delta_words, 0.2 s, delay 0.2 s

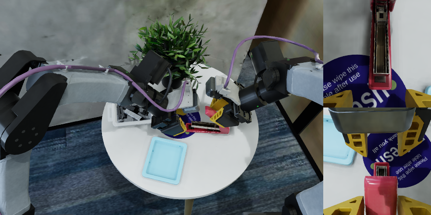R 143 630 384, -70 72 3, 6 1 100, 25. L 66 679 392, 69 72 -5, -5 -2 -100, 44. Camera 718, 1 84 54, 100 -1 0

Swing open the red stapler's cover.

R away 2 tipaway 0 close 5 L right 9 down 8 near 1 tipaway 0 open 1
